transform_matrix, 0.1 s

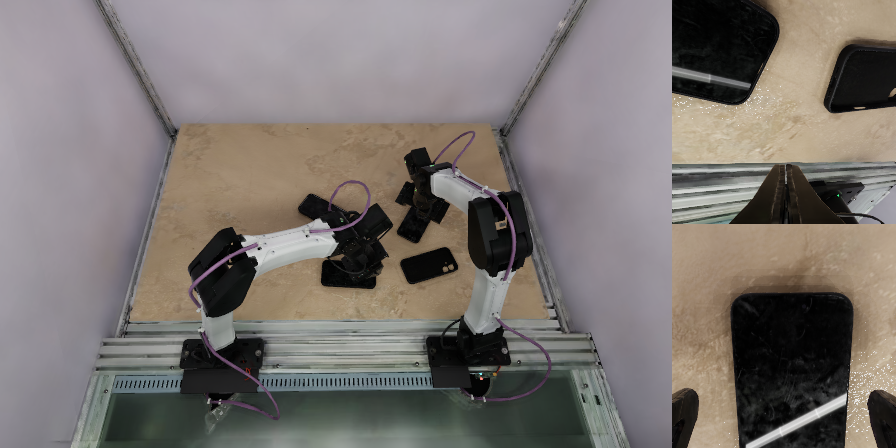R 400 -231 42, 24 -14 -96, -54 -84 -1, 87. L 181 -80 102, -4 -45 -89, 44 -81 39, 0. Camera -172 34 970, 49 -1 -87, -1 -100 1
right matrix: 0.806 -0.540 0.242 0.400 -0.521 -0.842 -0.140 -0.231 0.279 -0.013 -0.960 0.042; gripper: 0.087
left matrix: 0.898 0.438 -0.039 0.181 0.377 -0.812 -0.447 -0.080 -0.228 0.387 -0.894 0.102; gripper: 0.000

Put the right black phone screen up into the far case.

right matrix: 0.822 -0.532 0.204 0.393 -0.512 -0.846 -0.146 -0.232 0.250 0.015 -0.968 0.021; gripper: 0.088
left matrix: 0.897 0.440 -0.039 0.181 0.377 -0.810 -0.448 -0.080 -0.229 0.388 -0.893 0.102
